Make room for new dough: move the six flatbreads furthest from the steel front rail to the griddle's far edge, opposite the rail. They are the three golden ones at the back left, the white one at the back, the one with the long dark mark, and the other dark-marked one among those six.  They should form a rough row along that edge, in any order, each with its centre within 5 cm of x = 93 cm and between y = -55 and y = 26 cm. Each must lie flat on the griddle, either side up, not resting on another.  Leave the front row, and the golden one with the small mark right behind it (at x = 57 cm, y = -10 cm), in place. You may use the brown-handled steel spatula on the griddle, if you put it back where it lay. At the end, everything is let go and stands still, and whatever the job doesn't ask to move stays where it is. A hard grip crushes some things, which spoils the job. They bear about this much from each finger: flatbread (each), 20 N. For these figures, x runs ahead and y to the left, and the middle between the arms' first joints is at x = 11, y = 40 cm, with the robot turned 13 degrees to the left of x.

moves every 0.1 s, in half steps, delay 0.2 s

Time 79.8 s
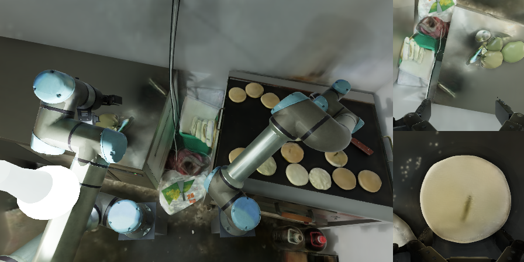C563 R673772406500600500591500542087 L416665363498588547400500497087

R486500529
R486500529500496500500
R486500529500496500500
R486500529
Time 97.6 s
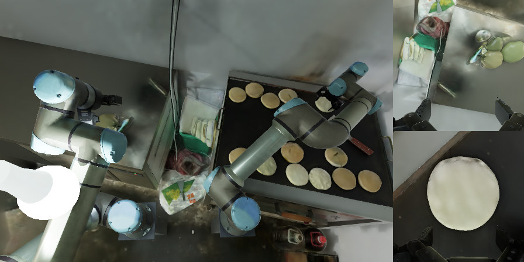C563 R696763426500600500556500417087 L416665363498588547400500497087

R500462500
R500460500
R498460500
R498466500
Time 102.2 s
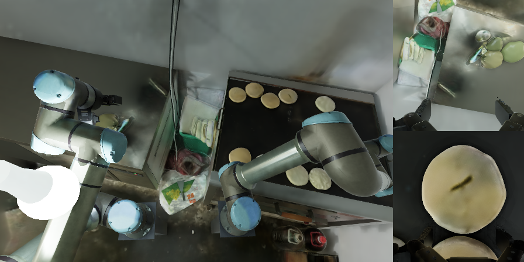C563 R697770331500600500600500503087 L416665363498588547400500497087

R497510514
R497506522
R496502528500494500500
R492502532500490500500
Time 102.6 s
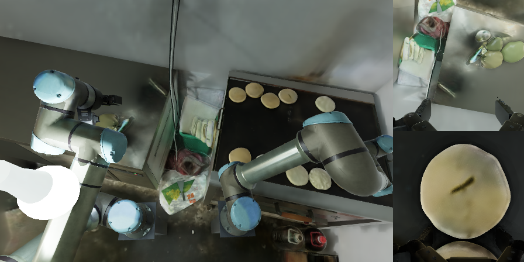C563 R697772333500600500600500503087 L416665363498588547400500497087

R490502531500488500500
R490504529500490500500
R492502530500490500500
R490502529500490500500
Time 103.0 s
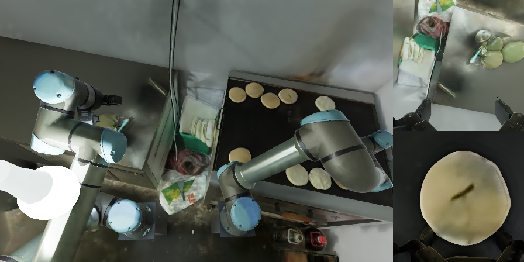C563 R696772337500600500600500507087 L416665363498588547400500497087

R490502531500490500500
R490502529500490502500
R490502529500490502500
R488502529500488500500
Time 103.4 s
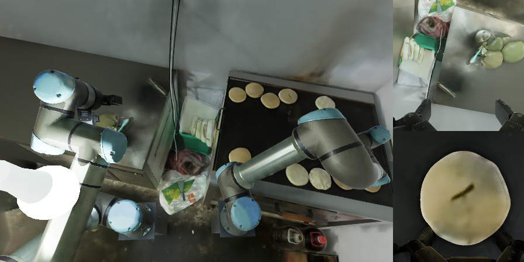C563 R694772343500600500599500513087 L416665363498588547400500497087

R488502531500488500500
R490502531500490500500
R488504529498490502500
R488504529498490500500
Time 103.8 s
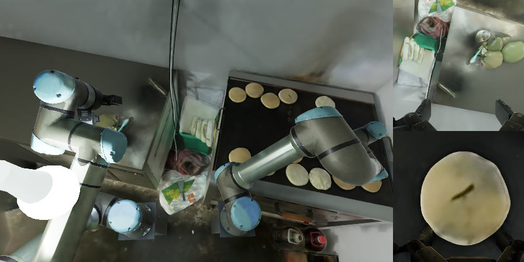C563 R692772348500600500598500520087 L416665363498588547400500497087

R488504531500488500500
R490502529500490500500
R490502531500490500500
R488502531500490500500
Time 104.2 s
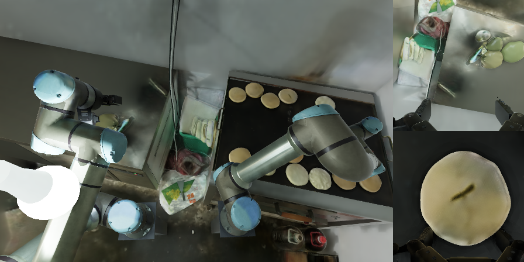C563 R690772354500600500596500526087 L416665363498588547400500497087

R488502531500488502500
R490502529500490502500
R490502531500490500500
R488502531500490500500
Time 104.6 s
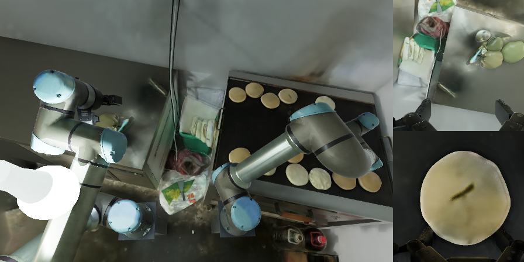C563 R688772360500600500594500534087 L416665363498588547400500497087

R490502533500488500500
R490502529500490502500
R488504529500496500500
R484504529500502500500
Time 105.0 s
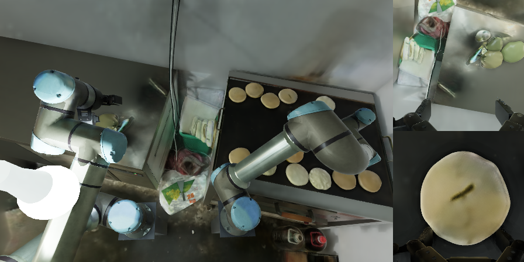C563 R686772365500600500592500540087 L416665363498588547400500497087

R484504531500506500500
R484502529500506500500
R484502529500508500500
R482502529500508500500
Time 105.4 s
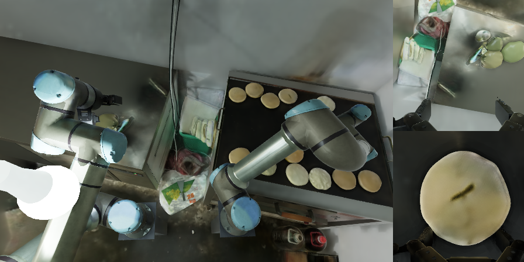C563 R684772370500600500592500539087 L416665363498588547400500497087

R484502529500510502500
R484502529500508502500
R486502529500510500500
R486502529500510500500
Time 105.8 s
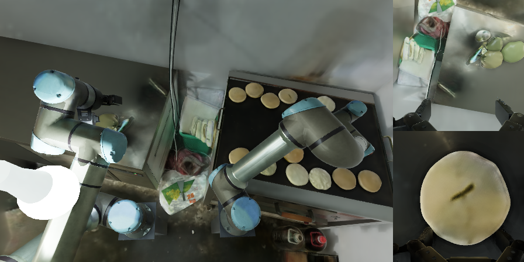C563 R681772375500600500594500534087 L416665363498588547400500497087

R486502531500510500500
R486502529500510502500
R486504531500510500500
R488504529500510500500
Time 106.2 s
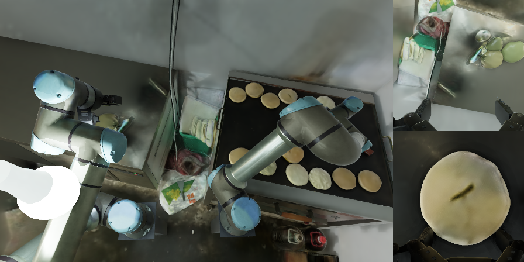C563 R679772381500600500596500527087 L416665363498588547400500497087

R488504531500510500500
R488502529500510500500
R488502531500510502500
R490502531500510502500
